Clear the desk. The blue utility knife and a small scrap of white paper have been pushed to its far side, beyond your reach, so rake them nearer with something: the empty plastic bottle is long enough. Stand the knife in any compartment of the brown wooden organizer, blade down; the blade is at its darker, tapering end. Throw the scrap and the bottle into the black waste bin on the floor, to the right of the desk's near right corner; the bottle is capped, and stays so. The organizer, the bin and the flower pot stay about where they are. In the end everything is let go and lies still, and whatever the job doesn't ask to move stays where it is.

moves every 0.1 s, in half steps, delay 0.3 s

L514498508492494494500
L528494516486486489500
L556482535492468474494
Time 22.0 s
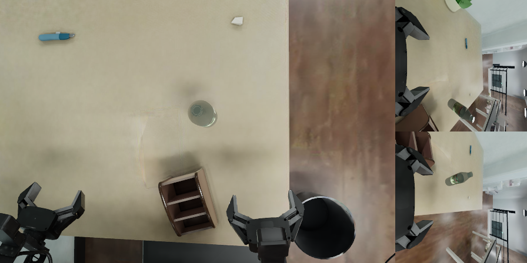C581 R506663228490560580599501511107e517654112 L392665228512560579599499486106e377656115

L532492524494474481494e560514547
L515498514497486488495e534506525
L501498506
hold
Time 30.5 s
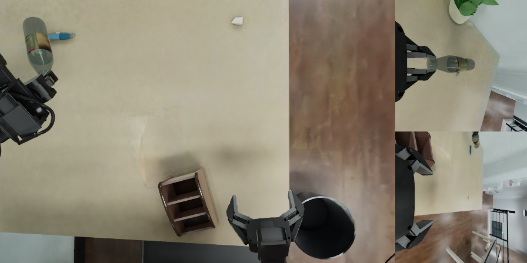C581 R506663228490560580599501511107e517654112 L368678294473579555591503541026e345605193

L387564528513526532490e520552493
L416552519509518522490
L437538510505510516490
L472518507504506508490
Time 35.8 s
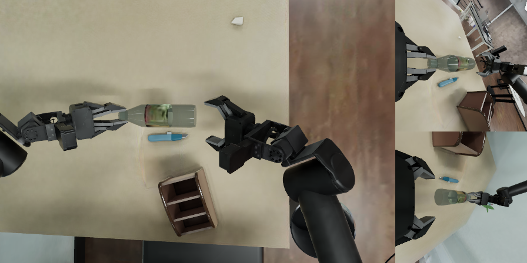C581 R472683265416545529503450587094e541640171 L420688269580558519495537407026e350614194

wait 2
R478510506
R459520512501502498500
R448522513
R455522514500502497500
R465518514
R472514511
R487508508500500500460
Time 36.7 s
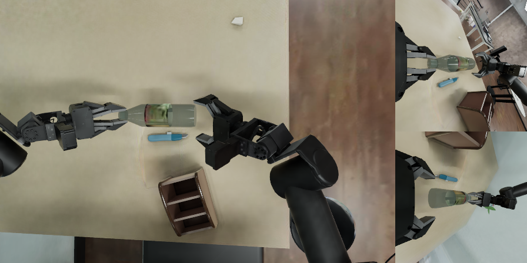C581 R464687267417546530503450586094e536641174 L420688269580558519495537407026e350614194

R496502502499500502460
R502500501500500500460
R500500500500500500460
R500498500500500500460
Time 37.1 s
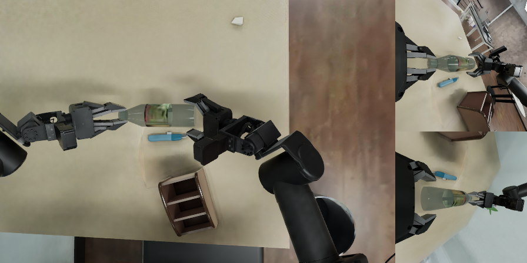C581 R460690269417547530503450587075e532642176 L420688269580558519495537407026e350614194

R500500500500500500460
R500500500500500500460
hold
hold
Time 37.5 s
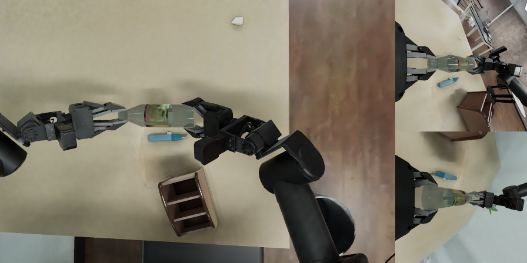C581 R460690269417547530503450587059e532642176 L420688269579558519495537407026e350614193

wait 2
L500500500500500500527
L500500500500500500527
R534500511501506498490 L482500494496500502524
R570500520500510497490 L466502489494498505507
R597498548500530490490 L482510477483494512500
R602496571502546484490 L514518461474494518500
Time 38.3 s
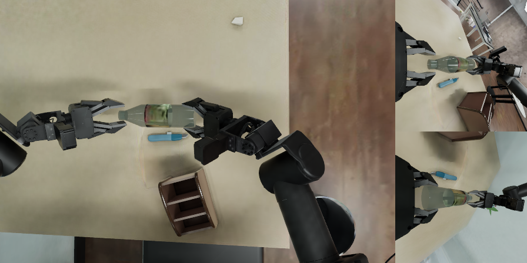C581 R460690269417547530503450587059e533642176 L419688269580558519495537407048e350613193

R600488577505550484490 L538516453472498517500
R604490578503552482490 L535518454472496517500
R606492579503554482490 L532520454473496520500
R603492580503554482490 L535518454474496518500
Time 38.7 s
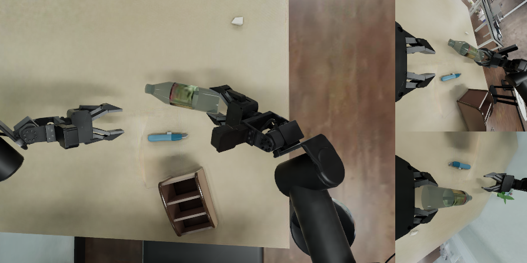C581 R479690280431554549519448584059e538640174 L418690264573567514497523403051e346609193

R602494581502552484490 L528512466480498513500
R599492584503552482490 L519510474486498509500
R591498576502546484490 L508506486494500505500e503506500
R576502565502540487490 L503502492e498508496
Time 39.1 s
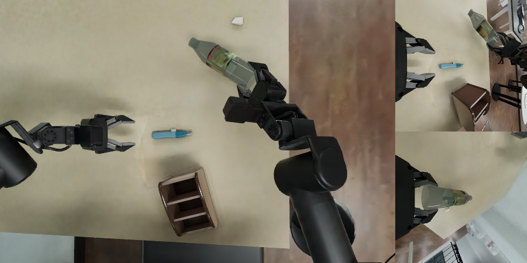C581 R501690296463560571542443571059e538640175 L424694256564577503499505400051e347605195

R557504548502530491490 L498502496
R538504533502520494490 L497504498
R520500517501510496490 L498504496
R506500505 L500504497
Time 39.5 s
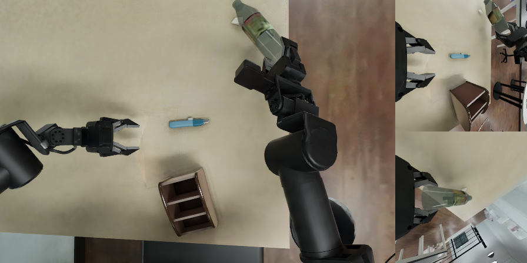C581 R519691310494562579556437554059e531637183 L426695254561579500499501400051e348605196

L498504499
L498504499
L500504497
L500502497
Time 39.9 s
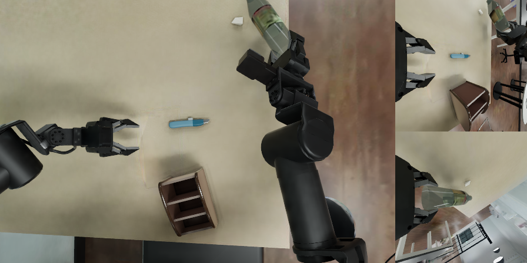C581 R523691314500561579557435550059e527635187 L426695253561579500499500400051e349606196

L500502497
L500502497
L500502497
L500502497
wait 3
L526506512498498499500
L552512527
L577514538500496500500
L582518544
L573528532
L558540519500498500500
L536540509
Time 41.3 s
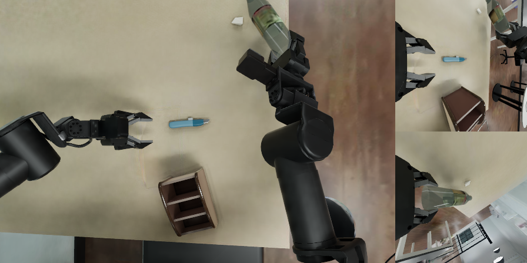C581 R523691314500561579557435550059e527635187 L437697259561579501501500400051e358609200

L526530502
L513522502e518524496
L512516501e514520495
L506508502498498499460
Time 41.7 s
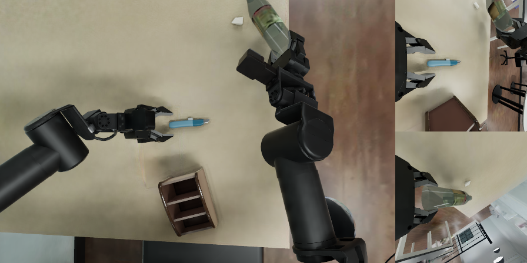C581 R523691314500561579557435550059e527635187 L448704262561579501502500400051e370614204

L502502501500498500460
L500500503500498500460
L500498500500500500479
L499498502500500500482
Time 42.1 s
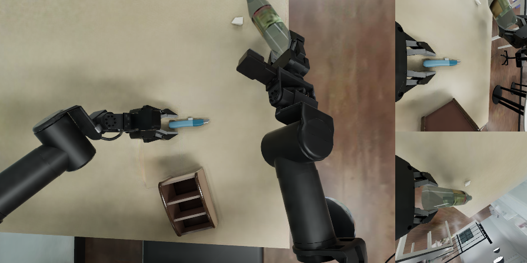C581 R523691314500561579557435550059e527635187 L450707262561579501503500400031e373617203

L500498503500500500482
L499498502500500500482
L500494503
L500490503
L499492504
L498496503
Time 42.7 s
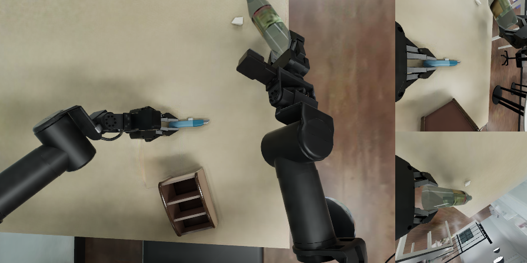C581 R523691314500561579557435550059e527635187 L450707262561579501503499400019e373617203

hold
hold
hold
hold
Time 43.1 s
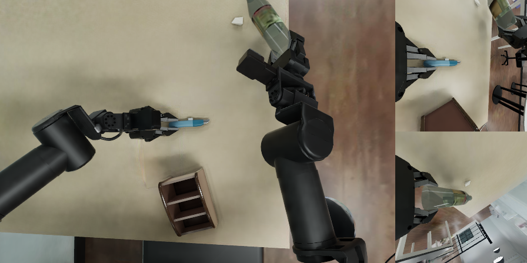C581 R523691314500561579557435550059e527635187 L450706262561579501503499400019e372616203

L502462501
L501428498
L505404494515518506490
L508402483526534512490
L513412472534544515490
L511426468537548518490e475446504
L512432467537550518490e480452500
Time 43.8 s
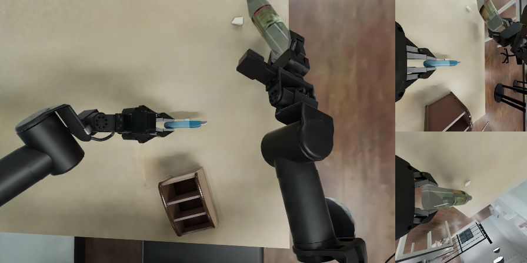C581 R523691314500561579557435550059e527635187 L450692261558581501495505400019e366608204

L515432466535548516490
L514432468537550518490
L512434467537550518490
L511436466537550518490
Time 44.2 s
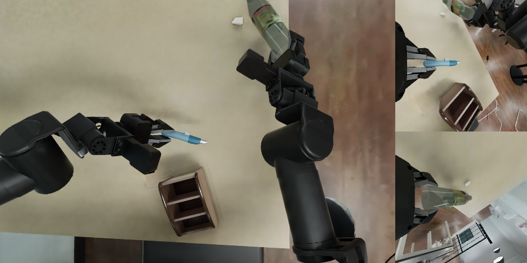C581 R523691314500561579557435550059e527635187 L453677255549587505460527413019e361596205

L511438466538550519490
L512446464538550519490
L513452460537550518490e500456497
L514462455537550518490e501464496
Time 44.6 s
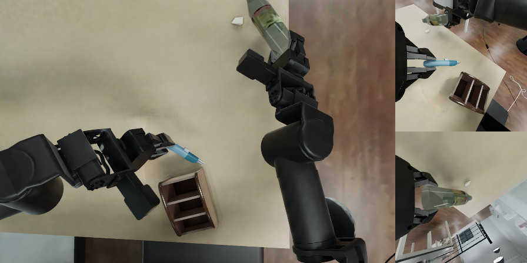C581 R523691314500561579557435550059e527635187 L455664248540591513428540443019e360584206

L515468454538550516490
L516478449537550518490
L514484445536550519490
L515492444536550519490
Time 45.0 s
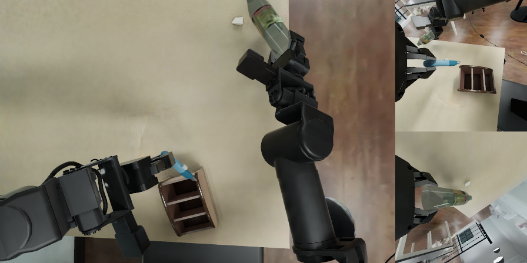C581 R523691314500561579557435550059e527635187 L458655240536590525410540484019e361575205

L514498441538550519490
L514506438537550518490
L514510435536548519490
L513510440536546519490
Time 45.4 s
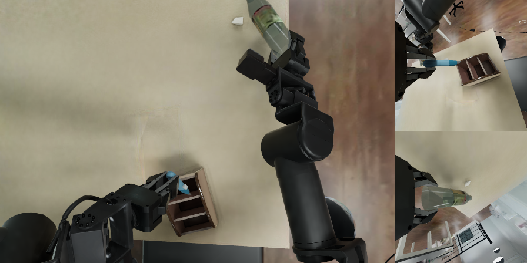C581 R523691314500561579557435550059e527635187 L461651229535586536407526527019e365567205

L514510441532546517490e541490508
L510508453526538515490e531500508
L508508459520530513490
L506506472514520508490
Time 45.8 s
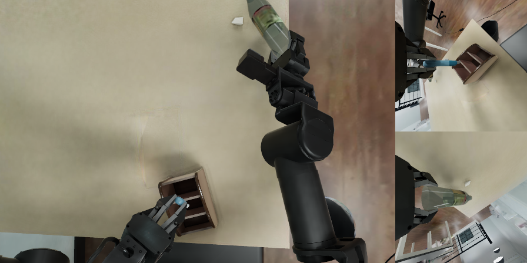C581 R523691314500561579557435550059e527635187 L465652217539580546421503562019e373562206

L504504481509514504490
L500504493505506504490e500510503
L500502497e495512504
hold
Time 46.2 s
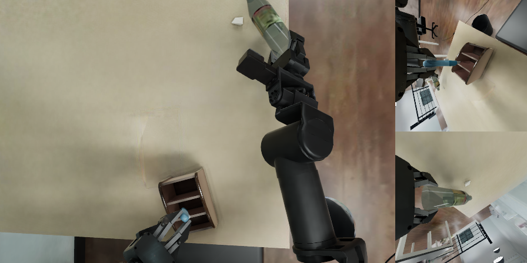C581 R523691314500561579557435550059e527635187 L466653210543576549435488575019e378561207

hold
hold
hold
hold
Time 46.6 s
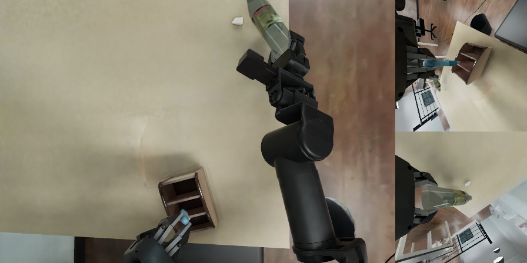C581 R523691314500561579557435550059e527635187 L466654209542576549437486576019e378563208

hold
L498534496500496497490
L494568491499494494490
L491598486
L494604491e504602515
L496590495e496596509
L495576494
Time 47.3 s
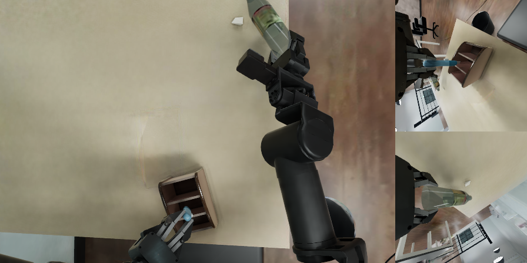C581 R523691314500561579557435550059e527635187 L466661209544574551434487574019e379570210

L498554496
L498544496
L500522497e492532497
L500510497e488522496
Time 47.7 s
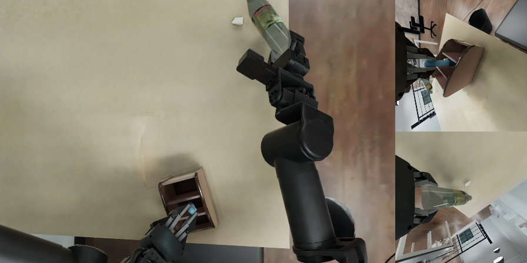C581 R523691314500561579557435550059e527635187 L466678209543575551434487574019e379586212

hold
hold
hold
hold
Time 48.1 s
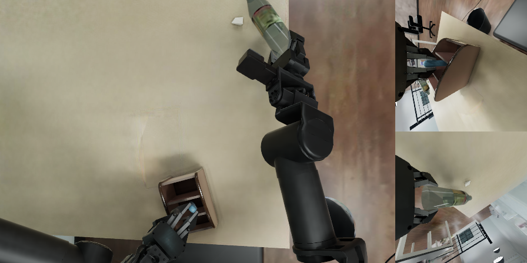C581 R523691314500561579557435550059e527635187 L466682209543575550434488574019e379591211

L500500500500500500514
L500500500500500500513
L500500500500500500511
Le492510497
L492464494e475488496
L484430488
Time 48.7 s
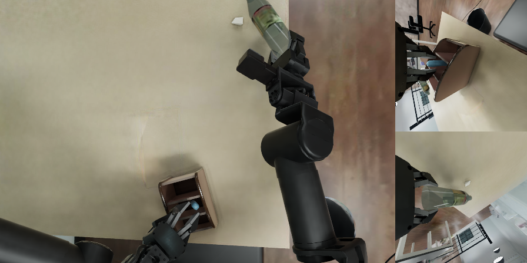C581 R523691314500561579557435550059e527635187 L466682209543575550434488574028e379591211

L458408486
L430406490
L432426494
L448446496
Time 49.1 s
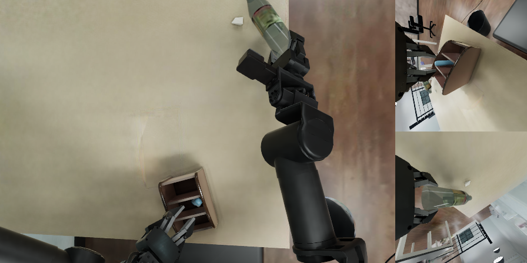C581 R523691314500561579557435550059e527635187 L463673207542575550434488574030e373587210

L472474497
L491492498
hold
hold
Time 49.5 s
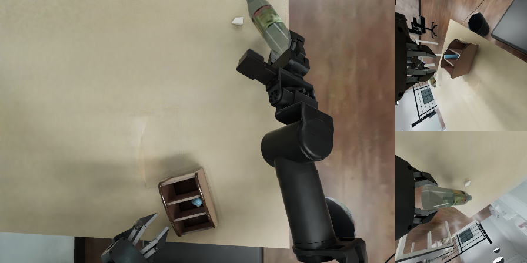C581 R523691314500561579557435550059e527635187 L451660206543575550434488574030e359576205

R496522505500498500490
R494544511500496500490
R479534502499486502490
R464510491499478502490
R458500486500472500490
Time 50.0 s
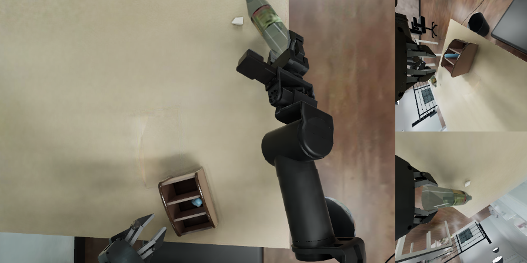C581 R522694314499561579557435550059e527635188 L451660206543575550434488574030e358575204

R454506478500470500490
R452506471501468498490
R450506467500464497490
R450506463498462499490
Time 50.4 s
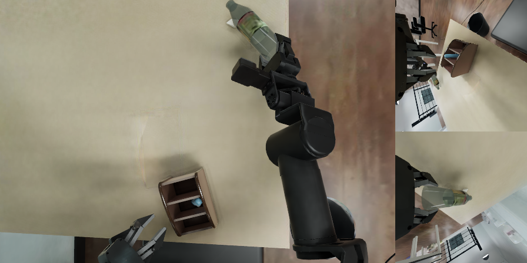C581 R514696313486561578548436559059e527634188 L451660206543575550434488574030e358575204

R456504462498464499490
R460506460498466499490
R461506456500466500490
R465506454500466500490
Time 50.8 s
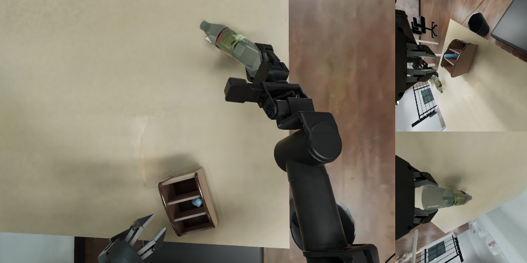C581 R503696307466561572531435569059e531634186 L451660206543575550434488574030e358575204

R467504450498464499490
R471504448498464499490
R474502448500466500490
R478504443500470500490
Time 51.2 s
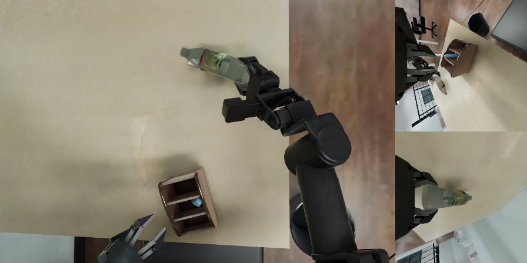C581 R494696298449561561512435575059e533634185 L451660206543575550434488574030e358575204

R481502438498470499490
R486504429498476499490
R486504425500482500490
R498490463500490500490
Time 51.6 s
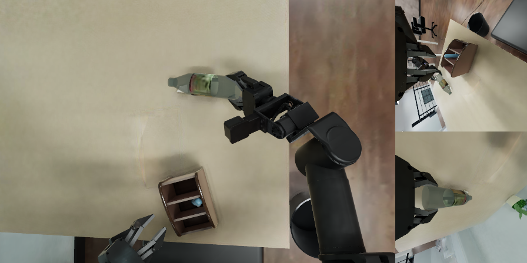C581 R488696286436561547493435576059e536632185 L451660206543575550434488574030e358575204

R512470511
R518450526
R518444519
R512466507
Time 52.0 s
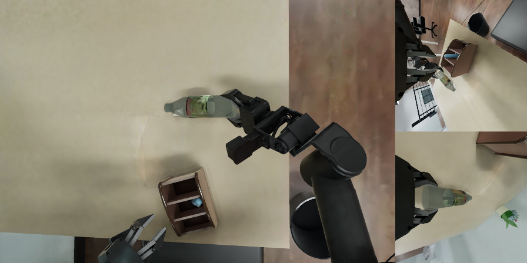C581 R486695277431562539485436575059e541633180 L451660206543575550434488574030e358575204

R506486505
hold
hold
hold
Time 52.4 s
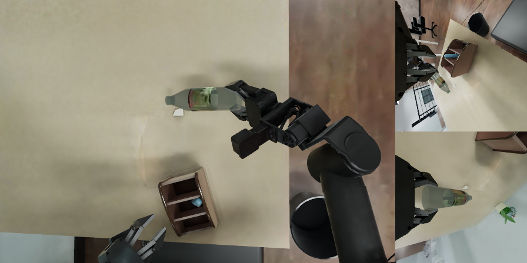C581 R489688280431561539485435575059e544631181 L451660206543575550434488574030e358575204

hold
R526496475498504499490
R553494450497508498490
R586498419496510495490
R596496402496512495490
R605496396495514494490
R602496394495514494490
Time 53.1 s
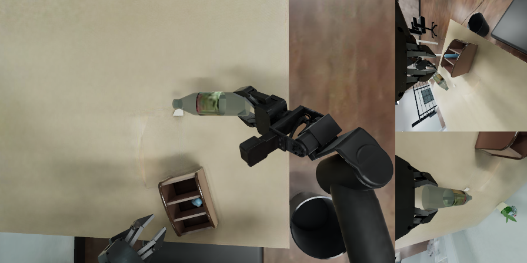C581 R494686276433562541487436575059e549630176 L451660206543575550434488574030e358575204

R602498394495514494490
R603498392493514492490
R606500392493514492490
R603500392493514492490
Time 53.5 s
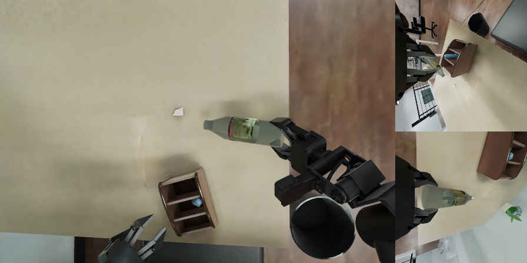C581 R517683255440565547494437578059e569617153 L451660206543575550434488574030e358575204

R603502390492512491490
R604506385489512492490
R605510384489512492490
R606508385490514490490
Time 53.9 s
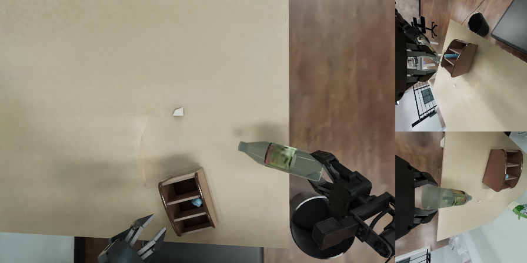C581 R538680236448567553501438579059e578591144 L451660206543575550434488574030e358575204

R605516384489514484490
R599526382489512482490
R583542380487508478490
R573552382485506474490
